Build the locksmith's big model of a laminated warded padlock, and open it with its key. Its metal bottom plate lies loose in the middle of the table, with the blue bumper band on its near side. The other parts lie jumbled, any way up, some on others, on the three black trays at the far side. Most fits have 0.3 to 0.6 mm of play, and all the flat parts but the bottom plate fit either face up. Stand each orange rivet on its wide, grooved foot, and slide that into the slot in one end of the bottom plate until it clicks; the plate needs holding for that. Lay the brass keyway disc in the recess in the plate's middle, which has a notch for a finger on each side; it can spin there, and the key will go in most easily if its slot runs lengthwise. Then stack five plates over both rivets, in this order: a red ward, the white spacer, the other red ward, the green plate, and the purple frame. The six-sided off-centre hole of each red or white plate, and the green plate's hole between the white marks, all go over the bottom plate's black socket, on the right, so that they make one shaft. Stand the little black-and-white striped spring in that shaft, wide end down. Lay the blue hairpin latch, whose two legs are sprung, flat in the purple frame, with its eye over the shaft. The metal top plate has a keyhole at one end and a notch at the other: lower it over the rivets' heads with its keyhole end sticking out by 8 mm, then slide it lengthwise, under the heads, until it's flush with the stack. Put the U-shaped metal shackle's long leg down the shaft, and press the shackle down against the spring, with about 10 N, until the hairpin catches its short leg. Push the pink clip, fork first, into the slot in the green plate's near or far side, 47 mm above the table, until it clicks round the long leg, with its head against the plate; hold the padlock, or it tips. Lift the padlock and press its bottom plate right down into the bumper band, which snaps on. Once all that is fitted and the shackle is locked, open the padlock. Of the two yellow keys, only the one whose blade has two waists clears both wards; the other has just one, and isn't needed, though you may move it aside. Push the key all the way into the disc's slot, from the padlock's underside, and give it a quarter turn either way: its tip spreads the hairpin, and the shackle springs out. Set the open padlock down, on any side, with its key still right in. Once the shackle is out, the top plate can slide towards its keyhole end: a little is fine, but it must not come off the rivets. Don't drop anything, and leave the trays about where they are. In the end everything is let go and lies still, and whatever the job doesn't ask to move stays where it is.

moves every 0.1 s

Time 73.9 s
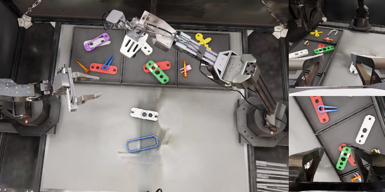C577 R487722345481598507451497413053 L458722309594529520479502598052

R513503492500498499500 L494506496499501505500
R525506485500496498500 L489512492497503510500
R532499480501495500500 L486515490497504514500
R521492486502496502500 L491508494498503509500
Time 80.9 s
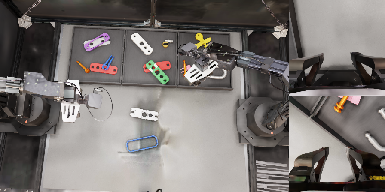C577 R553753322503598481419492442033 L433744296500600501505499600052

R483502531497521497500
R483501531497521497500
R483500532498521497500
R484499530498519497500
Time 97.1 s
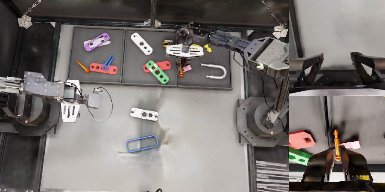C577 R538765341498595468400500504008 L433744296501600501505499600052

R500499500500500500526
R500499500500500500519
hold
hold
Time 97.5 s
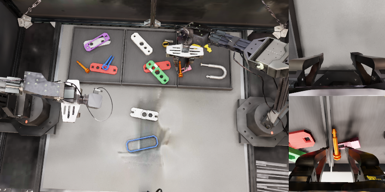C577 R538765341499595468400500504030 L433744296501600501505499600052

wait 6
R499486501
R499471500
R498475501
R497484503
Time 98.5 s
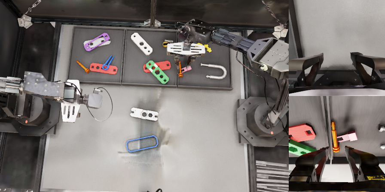C577 R539760341499594467400501504030 L433744296501600501505499600052

R498493501
R498495501
R497495501
R497495502
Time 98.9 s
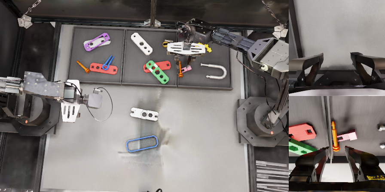C577 R538759341499595467400501504030 L433744296501600501505499600052

R498497501
R498498501
R499499501
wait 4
R508498487
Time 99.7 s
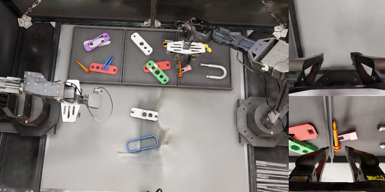C577 R538758341498595468400500504030 L433744296501600501505499600052

R516494474
R519494468
R521495465
R523496463
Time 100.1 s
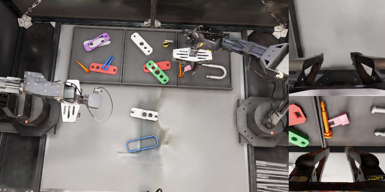C577 R544755331498595469400499505030 L433744296501600501505499600052

R522497465
R522496464
R524497462
R523498464
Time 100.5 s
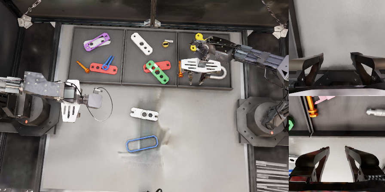C577 R551752319497595469400498505030 L433744296501600501505499600052

R524498463
R525498463
R524499465
R524499464
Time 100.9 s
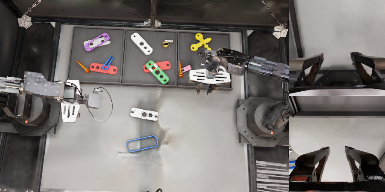C577 R557749308496595470400498505030 L433744296501600501505499600052

R524499464
R524500466
R517503476499499497500
R515504480499499497500
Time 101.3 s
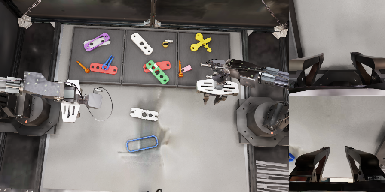C577 R562747298496595470400497504030 L433744296501600501505499600052

R515504481498500497500
R514503482498500497500
R513504485498500497500
R511505486498499497500
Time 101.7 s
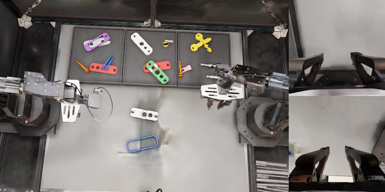C577 R565746293495595470400496505030 L433744296501600501505499600052

R511506488498500496500
R510506489498499496500
R510506489498500496500
R509505490498500496500
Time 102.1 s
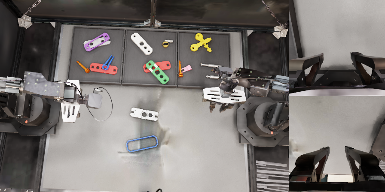C577 R567745290495595470400496505030 L433744296501600501505499600052

R509506491498500496500
R508507493498499496500
R506507495498499496500
R506507496499499496500
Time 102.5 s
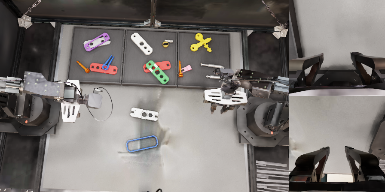C577 R568745289495595470400497504030 L433744296501600501505499600052

R505507497499500496500
R505507497499500496500
R505508497498500496500
R504506498499500497500
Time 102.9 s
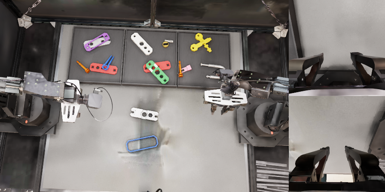C577 R568746288497595469400499504030 L433744296501600501505499600052

R503504499
R502503499
hold
hold
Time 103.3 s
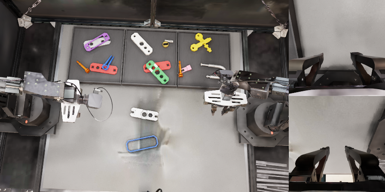C577 R569747288498595469400500504030 L433744296501600501505499600052

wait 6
L500502506499492498500
L500503511498485497500
L498506515497479497500
L496506516497477498500
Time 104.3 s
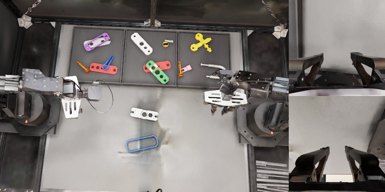C577 R569747288498595469400500505030 L433745299504600499488501599052

L496506515496477498500
L496507516496477498500
L497507516495477498500
L496507515495477499500
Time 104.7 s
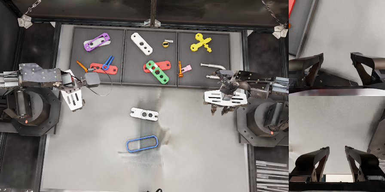C577 R569747288498595469400500505030 L433747304508600496461507592052

L496506515495478498479
L496507515495478499479
L496507515494477499488
L496507515494477500500
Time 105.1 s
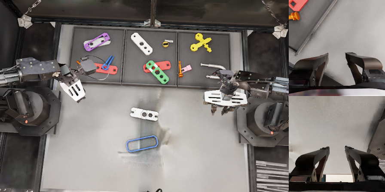C577 R569747288498595469400500505030 L433748309511599492439513578031

L496508515494477500500
L496508514494478500500
L496508514493478500500
L496508514493478500500
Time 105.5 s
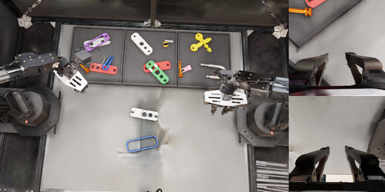C577 R569747288498595469400500505030 L432750314515598489420518558031

L496508514492478500500
L497506515493478500500
L497505516493477500500
L497505516492478500500
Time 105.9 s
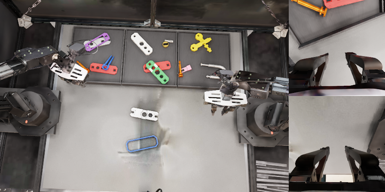C577 R569747288498595469400500505030 L432752319517597484408522533031

L499505517492478500500
L499504517492478501500
L500503517492478501500
L499504517492479501500
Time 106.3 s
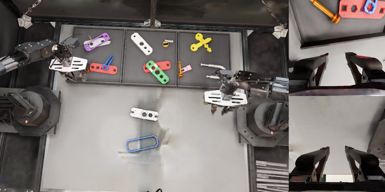C577 R569747288498595469400500505030 L432754324520596479403522506031

L499503518492479501500
L499504517492478501500
L499503517492479501500
L499504517492479501500
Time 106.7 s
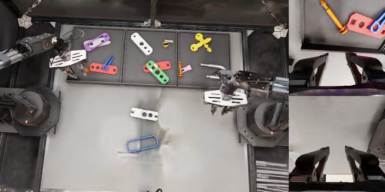C577 R569747288498595469400500505030 L432755329524594475404519478031

L498503517491479501500
L498503517491479501500
L498504517490479502500
L499504517491479502500
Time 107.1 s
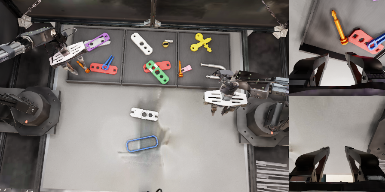C577 R569747288498595469400500505030 L432757334528592471413512453031

L499504516491480502500
L498504515491482502500
L498503510493487502500
L499503508495490501500
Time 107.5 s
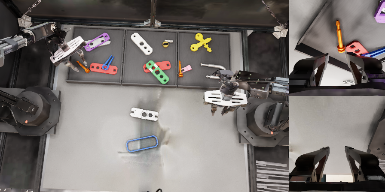C577 R569747288498595469400500505030 L432758339531590468423504436031

L499504506496492501500
L499505506497492501500
L499506506497492501500
L499506506497492501500
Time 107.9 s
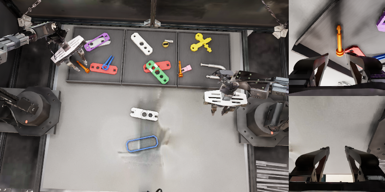C577 R569747288498595469400500505030 L432761340532589467428500430031

L499504504497494500500
L499501503499497500500
L499499502
L499499502
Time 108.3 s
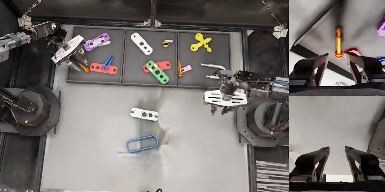C577 R569747288498595469400500505030 L432761341533588466430498428031

L499499501
L499498502
hold
L500498502
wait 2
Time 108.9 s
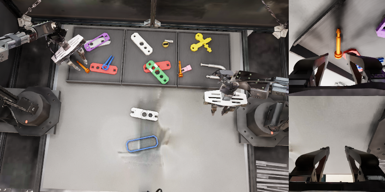C577 R569747288498595469400500505030 L432761341533588467431498428031

hold
L500505500
L500510500
L499512500
L499512498
L498512496
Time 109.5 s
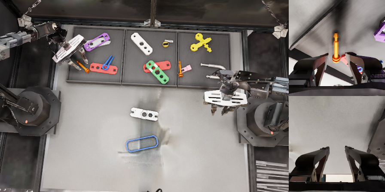C577 R569747288498595469400500505030 L432764342533589468431499427031

L499512495
L499510494
L498509493
L498509494
